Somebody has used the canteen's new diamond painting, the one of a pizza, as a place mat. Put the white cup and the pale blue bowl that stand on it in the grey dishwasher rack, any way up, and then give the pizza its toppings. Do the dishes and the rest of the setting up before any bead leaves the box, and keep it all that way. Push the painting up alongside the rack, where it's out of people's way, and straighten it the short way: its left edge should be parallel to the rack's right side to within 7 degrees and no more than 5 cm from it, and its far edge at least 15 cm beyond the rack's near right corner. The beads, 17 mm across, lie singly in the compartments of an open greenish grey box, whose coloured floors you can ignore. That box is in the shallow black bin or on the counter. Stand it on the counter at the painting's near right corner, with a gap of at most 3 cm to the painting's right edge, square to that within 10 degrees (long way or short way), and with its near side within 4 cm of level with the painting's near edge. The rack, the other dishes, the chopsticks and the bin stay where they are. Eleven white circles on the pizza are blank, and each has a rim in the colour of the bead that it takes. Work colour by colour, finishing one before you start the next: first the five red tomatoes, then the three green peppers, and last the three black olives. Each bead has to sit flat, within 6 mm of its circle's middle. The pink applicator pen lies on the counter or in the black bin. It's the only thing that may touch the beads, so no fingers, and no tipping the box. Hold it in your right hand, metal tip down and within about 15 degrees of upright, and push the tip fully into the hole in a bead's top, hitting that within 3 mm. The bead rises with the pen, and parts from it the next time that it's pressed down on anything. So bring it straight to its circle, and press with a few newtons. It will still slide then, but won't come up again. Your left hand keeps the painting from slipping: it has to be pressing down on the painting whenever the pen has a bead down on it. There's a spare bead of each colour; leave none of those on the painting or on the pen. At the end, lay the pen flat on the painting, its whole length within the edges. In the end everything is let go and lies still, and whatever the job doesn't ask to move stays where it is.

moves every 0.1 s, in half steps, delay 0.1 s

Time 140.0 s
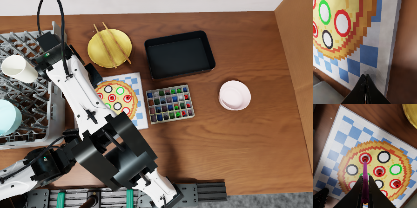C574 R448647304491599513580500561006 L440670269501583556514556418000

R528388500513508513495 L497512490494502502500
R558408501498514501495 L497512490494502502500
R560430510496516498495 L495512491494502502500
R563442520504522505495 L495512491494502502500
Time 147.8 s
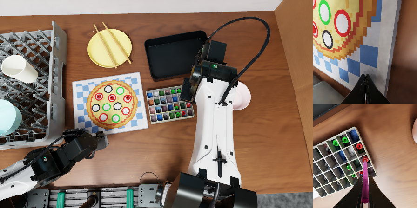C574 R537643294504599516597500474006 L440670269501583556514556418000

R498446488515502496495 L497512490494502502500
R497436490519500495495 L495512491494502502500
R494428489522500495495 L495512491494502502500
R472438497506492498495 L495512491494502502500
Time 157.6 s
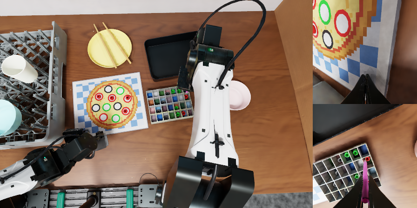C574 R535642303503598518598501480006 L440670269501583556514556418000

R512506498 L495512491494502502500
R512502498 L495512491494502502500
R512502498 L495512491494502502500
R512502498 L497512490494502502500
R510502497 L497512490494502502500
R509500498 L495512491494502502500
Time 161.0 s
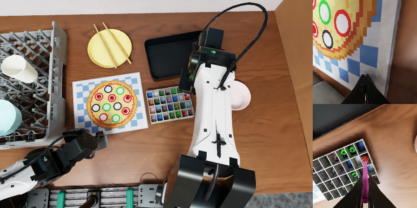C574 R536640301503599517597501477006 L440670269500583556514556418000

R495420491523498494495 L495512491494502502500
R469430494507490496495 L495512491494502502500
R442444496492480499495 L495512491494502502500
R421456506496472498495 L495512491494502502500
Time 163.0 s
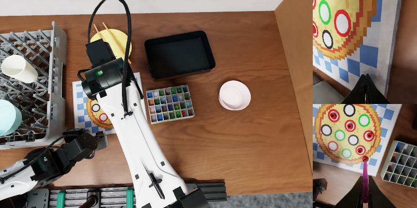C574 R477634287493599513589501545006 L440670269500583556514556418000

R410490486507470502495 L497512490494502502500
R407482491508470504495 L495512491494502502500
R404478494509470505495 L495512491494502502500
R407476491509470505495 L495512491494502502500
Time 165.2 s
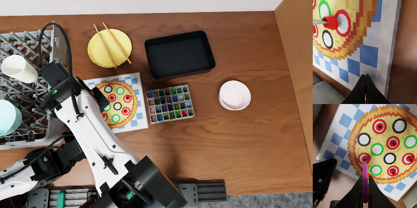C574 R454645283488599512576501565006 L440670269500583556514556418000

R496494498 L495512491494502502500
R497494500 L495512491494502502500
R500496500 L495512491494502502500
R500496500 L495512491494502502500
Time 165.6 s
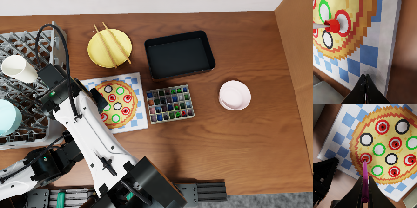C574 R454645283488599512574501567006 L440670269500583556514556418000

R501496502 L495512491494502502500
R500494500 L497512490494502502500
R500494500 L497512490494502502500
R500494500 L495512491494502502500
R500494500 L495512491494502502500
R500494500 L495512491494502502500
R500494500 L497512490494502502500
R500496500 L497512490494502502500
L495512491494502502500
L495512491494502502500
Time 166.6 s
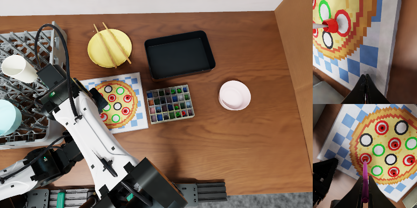C574 R454645283488598513574500567006 L440670269500583556514556418000

L495512491494502502500
L497512490494502502500
R502508499499500498495 L497512490494502502500
R502512499497500497495 L495512491494502502500
R504518499495500497495 L495512491494502502500
R504518499495500497495 L495512491494502502500
R503524497493500495495 L495512491494502502500
R503530497492500494495 L495512491494502502500
R505534496491500492495 L497512490494502502500
R505534496491500492495 L497512490494502502500
R503532497491500492495 L495512491494502502500
R504530499492500494495 L495512491494502502500
R504528499492500494495 L495512491494502502500
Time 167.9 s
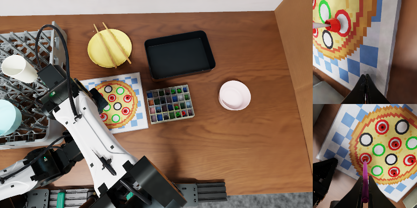C574 R454646283489599512574500567006 L440670269500583556514556418000

R503526497493500495495 L497512490494502502500
R503526497493500495495 L497512490494502502500
R503520497493500495495 L495512491494502502500
R503514497 L495512491494502502500
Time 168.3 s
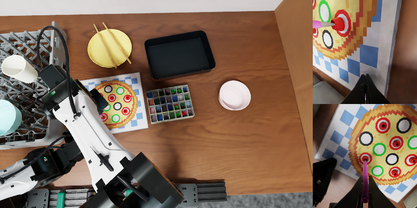C574 R454648283490599510574500567006 L440670269500583556514556418000

R503510500 L495512491494502502500
R503510500 L495512491494502502500
R501472502507500505495 L497512490494502502500
R500434503514500514495 L497512490494502502500
R500412503521500519495 L495512491494502502500
R500392503525500524495 L495512491494502502500
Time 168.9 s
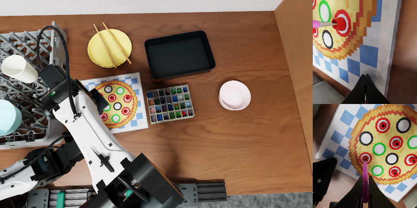C574 R454645283489599512574500567006 L440670269500583556514556418000

R524408516510510509495 L495512491494502502500
R548432533493518495495 L495512491494502502500
R536450543495518497495 L495512491494502502500
R541466552501522502495 L497512490494502502500
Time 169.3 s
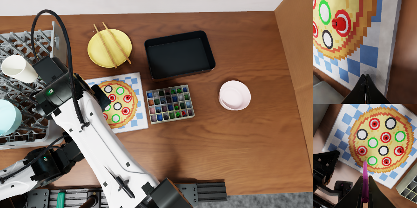C574 R459633283488598514577500564006 L440670269500583556514556418000

R556480542501524502495 L497512490494502502500
R570480543501528502495 L495512491494502502500
R576478544504528502495 L495512491494502502500
R577480540505528503495 L495512491494502502500
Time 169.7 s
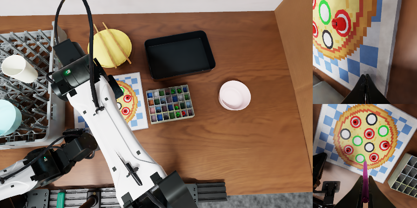C574 R468633289492599512584500554006 L440670269500583556514556418000

R582480536507530505495 L497512490494502502500
R559480524507522505495 L497512490494502502500
R561480520507520502495 L495512491494502502500
R566480520507522502495 L495512491494502502500
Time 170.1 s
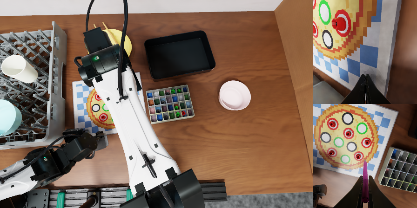C574 R480633294494599513591500541006 L440670269500583556514556418000

R586482525507528502495 L495512491494502502500
R564482517507520502495 L495512491494502502500
R562482516507520502495 L497512490494502502500
R568482519507522502495 L497512490494502502500
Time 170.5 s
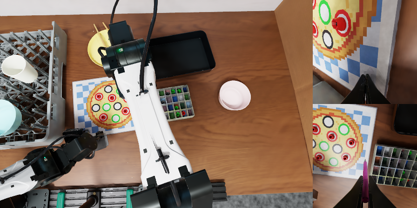C574 R491633298496599513596500529006 L440670269500583556514556418000

R586482525507528502495 L495512491494502502500
R562482518507520502495 L495512491494502502500
R559484521507518502495 L495512491494502502500
R567484527508520501495 L497512490494502502500
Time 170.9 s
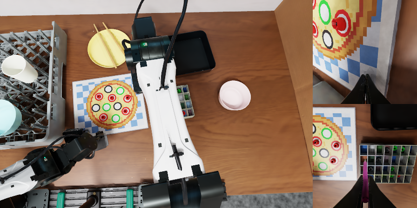C574 R502633300498599514599500516006 L440670269500583556514556418000

R583484535508526501495 L497512490494502502500
R560484531508520501495 L495512491494502502500
R559484537508518501495 L495512491494502502500
R567482540508522501495 L495512491494502502500
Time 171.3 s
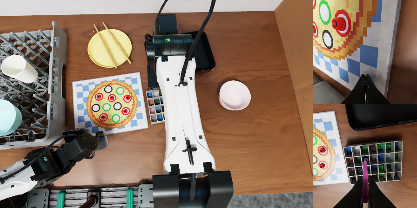C574 R512633302499599514600500505006 L440670269500583556514556418000

R580482543508526501495 L495512491494502502500
R562482534508520501495 L495512491494502502500
R532490523508510501495 L497512490494502502500
R510498515508504501495 L497512490494502502500
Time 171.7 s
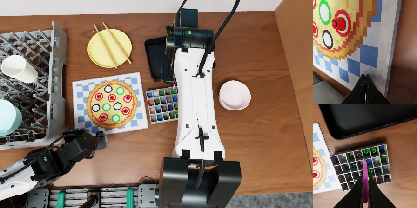C574 R522634306501599514600500494006 L440670269500583556514556418000

R504510515507502499495 L495512491494502502500
R504524507 L495512491494502502500
R503530500 L495512491494502502500
R504520499 L497512490494502502500
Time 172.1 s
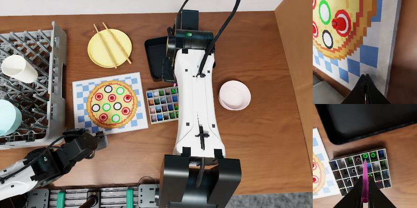C574 R523636308501598517600500493006 L440670269500583556514556418000

R504516499 L497512490494502502500
R505516503 L495512491494502502500
R505518503 L495512491494502502500
R505518503 L495512491494502502500
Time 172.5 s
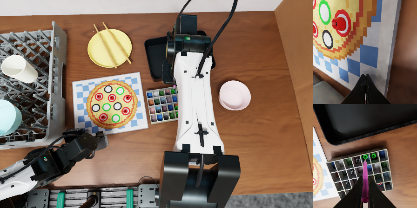C574 R523639308501598517600500493006 L440670269500583556514556418000

R504520502 L495512491494502502500
R504522502 L495512491494502502500
R506516501 L497512490494502502500
R506510501 L497512490494502502500
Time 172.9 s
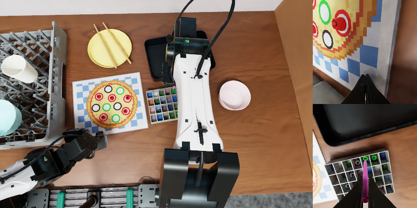C574 R523641308501598518600500493006 L440670269500583556514556418000

R506506501 L495512491494502502500
R504506502 L495512491494502502500
R504504502 L495512491494502502500
R504504502 L497512490494502502500
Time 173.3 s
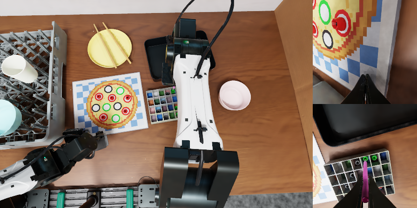C574 R523642308501598518600500493006 L440670269500583556514556418000

R504502502 L497512490494502502500
L495512491494502502500
L495512491494502502500
L495512491494502502500
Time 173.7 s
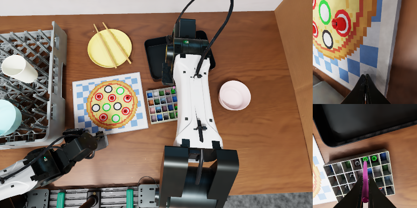C574 R523642309501598518600500493006 L440670269500583556514556418000

L495512491494502502500
R502508499498502501495 L497512490494502502500
R502516499496502501495 L497512490494502502500
R502520499493502501495 L495512491494502502500
R502518499494502502495 L495512491494502502500
R502514499496502501495 L495512491494502502500
R500512497496502501495 L497512490494502502500
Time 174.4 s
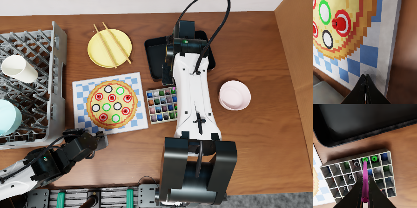C574 R523646308501599514600500493006 L440670269500583556514556418000

R500516497 L497512490494502502500
R500514497494502502495 L495512491494502502500
R500512497 L495512491494502502500
R500512497 L495512491494502502500
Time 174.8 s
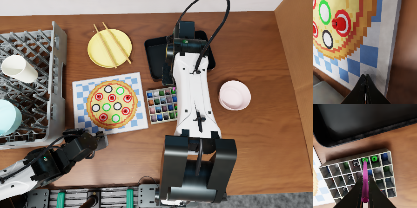C574 R523646308501599514600500493006 L440670269500583556514556418000

R500512497 L495512491494502502500
R500512497 L495512491494502502500
R500512497 L497512490494502502500
R500512497 L497512490494502502500
R500512497 L495512491494502502500
R500512497 L495512491494502502500
R501488494501502502495 L495512491494502502500
R501462489507502499495 L497512490494502502500
R500454487508502501495 L497512490494502502500
R501444486511502501495 L495512491494502502500
R500436487516502500495 L495512491494502502500
R500434487516502500495 L495512491494502502500
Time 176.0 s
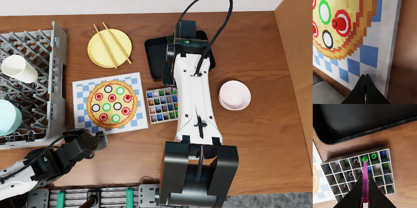C574 R523642307501599516600500493006 L440670269500583556514556418000

R497428487518500500495 L497512490494502502500
R495424488520500499495 L497512490494502502500
R467434498508492501495 L495512491494502502500
R440446509496482501495 L495512491494502502500
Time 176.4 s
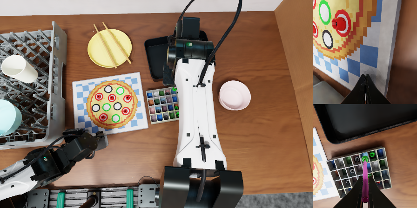C574 R523636305502598521600500493006 L440670269500583556514556418000

R440456524496482501495 L495512491494502502500
R426472530501480502495 L495512491494502502500
R419484518503478503495 L495512491494502502500
R408484514504476502495 L497512490494502502500
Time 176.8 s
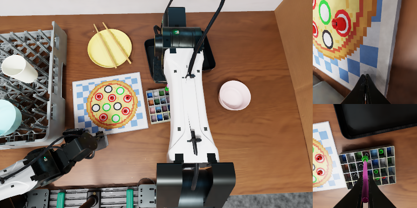C574 R514632306500599516600500502006 L440670269500583556514556418000

R402484514505474503495 L497512490494502502500
R402486514505474503495 L495512491494502502500
R404486512505474503495 L495512491494502502500
R401486512507474502495 L495512491494502502500
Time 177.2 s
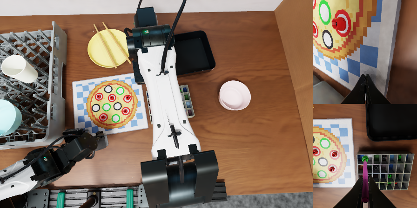C574 R498634307498599514598500519006 L440670269500583556514556418000

R399486513508474504495 L497512490494502502500
R399486513508476504495 L497512490494502502500
R402486517507476505495 L495512491494502502500
R399486516507476505495 L495512491494502502500
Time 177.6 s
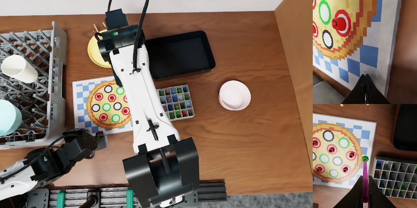C574 R485635307496599514595500531006 L440670269500583556514556418000

R405486514507476505495 L495512491494502502500
R427484509505482503495 L497512490494502502500
R451498510505488503495 L497512490494502502500
R466508510505492503495 L495512491494502502500
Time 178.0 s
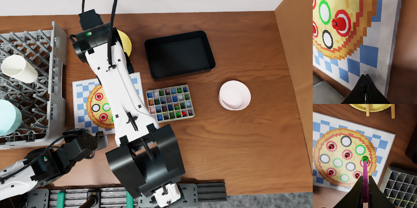C574 R473637309494599514591500541006 L440670269500583556514556418000

R474516509505494503495 L495512491494502502500
R477522501501494502495 L495512491494502502500
R484528493497494500495 L495512491494502502500
R485524492497494500495 L497512490494502502500
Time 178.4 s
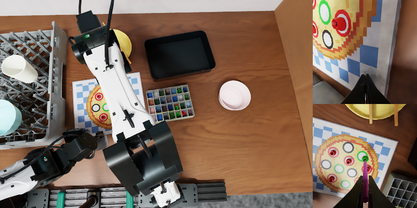C574 R471639311493598517591500542006 L440670269500583556514556418000

R485522492 L497512490494502502500
R485520492 L495512491494502502500
R485520492 L495512491494502502500
R487520490 L495512491494502502500
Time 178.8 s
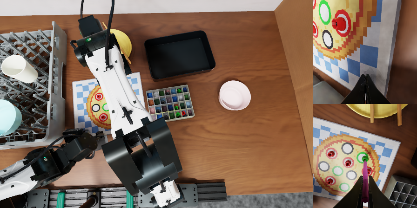C574 R471643311493598516591500542006 L440670269500583556514556418000

R488514492 L497512490494502502500
R488508492 L497512490494502502500
R486504493 L495512491494502502500
R486502493 L495512491494502502500
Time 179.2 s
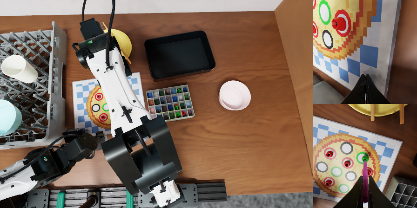C574 R471645311493598516591500542006 L440670269500583556514556418000

R486502493 L495512491494502502500
R488502495 L495512491494502502500
R492502496 L497512490494502502500
R496500498 L497512490494502502500
L495512491494502502500
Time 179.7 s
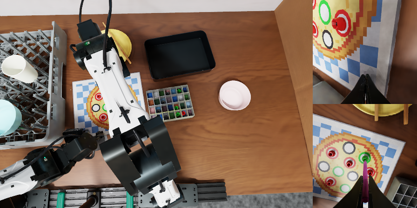C574 R470645310493599516590500543006 L440670269500583556514556418000

L495512491494502502500
R499506498 L495512491494502502500
R499512498497500500495 L495512491494502502500
R499518498 L497512490494502502500
R499514498496500498495 L497512490494502502500
R500514497 L495512491494502502500
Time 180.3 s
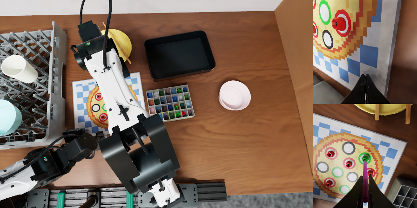C574 R469647310493599515590500543006 L440670269500583556514556418000

R500514497496500498495 L495512491494502502500
R500518497493500498495 L495512491494502502500
R500514497 L497512490494502502500
R500512497 L497512490494502502500
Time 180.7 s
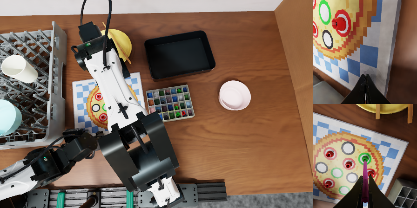C574 R469648310493599514590500543006 L440670269500583556514556418000

R500512497 L495512491494502502500
R500512497 L495512491494502502500
R500514497 L495512491494502502500
R500512497 L495512491494502502500
R500512497 L497512490494502502500
R500514497 L497512490494502502500
R500474500505500503495 L495512491494502502500
R498434501515500508495 L495512491494502502500
R500412500522500511495 L495512491494502502500
R500388500527500514495 L497512490494502502500
R529396494514506507495 L497512490494502502500
R556418490494514499495 L495512491494502502500
R550440500493514498495 L495512491494502502500
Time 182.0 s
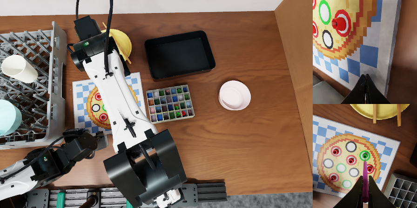C574 R472637306493599515590500543006 L440670269500583556514556418000

R560450513504520502495 L495512491494502502500
R570470499504522502495 L495512491494502502500
R581476485501526502495 L495512491494502502500
R589472473504528502495 L497512490494502502500
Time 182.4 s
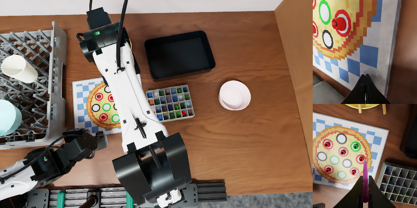C574 R482635307495599513594500534006 L440670269500583556514556418000

R591468469507530502495 L497512490494502502500
R589468470508532504495 L495512491494502502500
R588472474510532502495 L495512491494502502500
R588476471510532502495 L495512491494502502500
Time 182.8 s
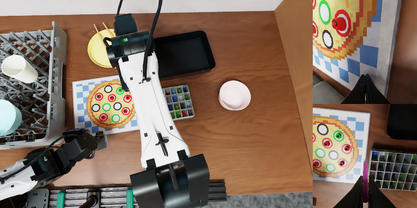C574 R494634302497599513597500523006 L440670269500583556514556418000

R585478471508532504495 L497512490494502502500
R588476471508532501495 L497512490494502502500
R588476471508532501495 L495512491494502502500
R585478471508530501495 L495512491494502502500
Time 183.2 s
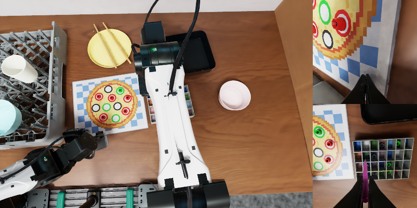C574 R509634297499599514600500507006 L440670269500583556514556418000

R588480471508530501495 L495512491494502502500
R587480470508530501495 L495512491494502502500
R582482471508528501495 L495512491494502502500
R556480480508518501495 L497512490494502502500
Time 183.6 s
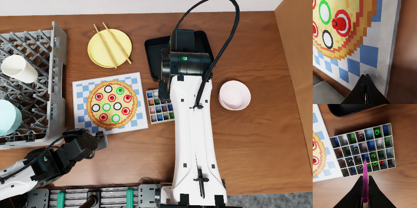C574 R521634292501599514600500492006 L440670269500583556514556418000

R528488490507508499495 L497512490494502502500
R507496496507500499495 L495512491494502502500
R505510496507500499495 L495512491494502502500
R503514495507502499495 L495512491494502502500
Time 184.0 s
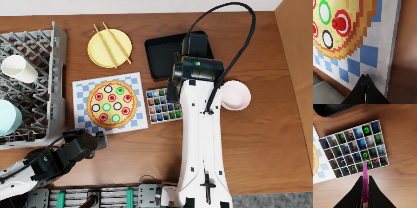C574 R525635291502599515599500488006 L440670269500583556514556418000

R503514495506502501495 L497512490494502502500
R503500495507502499495 L497512490494502502500
R506496498507502499495 L495512491494502502500
R504496499507502499495 L495512491494502502500
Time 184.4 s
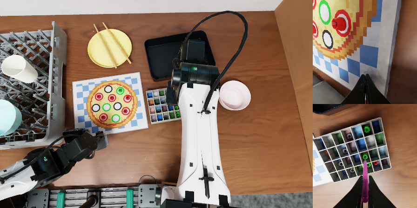C574 R525641291502599514599500488006 L440670269500583556514556418000

R506496501507502499495 L495512491494502502500
R506498501507502499495 L495512491494502502500
R506500501506502501495 L495512491494502502500
R504502499 L497512490494502502500
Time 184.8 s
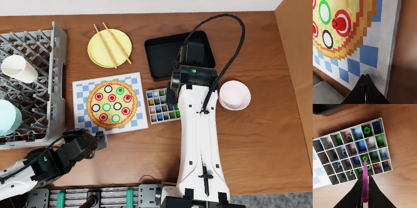C574 R526642291502599515599500488006 L440670269500583556514556418000

R504496499 L497512490494502502500
R504494499 L495512491494502502500
R504490499 L495512491494502502500
R504490499 L495512491494502502500
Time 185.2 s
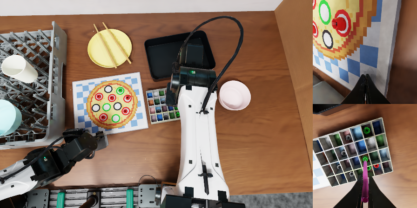C574 R525643291502599516599500488006 L440670269500583556514556418000

R504490499 L497512490494502502500
R504490499 L497512490494502502500
R504492499 L495512491494502502500
R504492499 L495512491494502502500
R504492499 L495512491494502502500
R503492500 L497512490494502502500
R501496502 L497512490494502502500
L495512491494502502500
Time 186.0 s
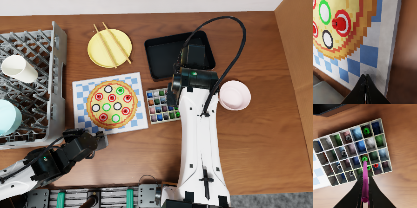C574 R526642291502599517599500488006 L440670269500583556514556418000

L495512491494502502500
L495512491494502502500
R500508500497500500495 L495512491494502502500
R500514500494500499495 L495512491494502502500
R499520498493500501495 L497512490494502502500
R499520498493500501495 L497512490494502502500
R499526498490500501495 L495512491494502502500
R499532498487500500495 L495512491494502502500
R499536498486500502495 L495512491494502502500
R499528498488500502495 L497512490494502502500
